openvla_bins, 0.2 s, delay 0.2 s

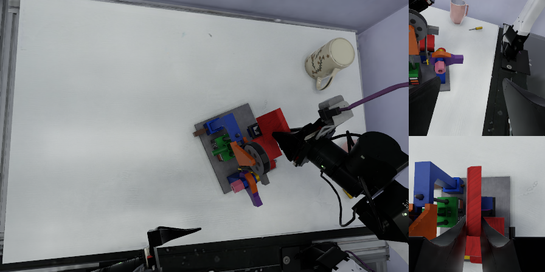R 177 -5 559, -55 -62 56, 83 -36 43, 14. L -7 204 412, 96 -20 21, 25 93 -25, 76. Camera 700, 23 -12 -97

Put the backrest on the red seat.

129 127 130 128 128 128 0 128 128 128 128 128 128 236
